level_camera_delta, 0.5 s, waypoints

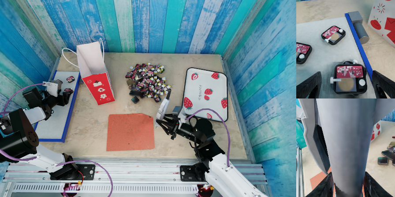R 64 646 249, -87 11 48, 49 23 84, 32. L -453 767 453, 20 51 84, 97 0 -23, 61. Camera 839, 1 88 47, 100 -2 0

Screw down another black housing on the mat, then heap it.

R500500500500500500468 L501506501498498499501
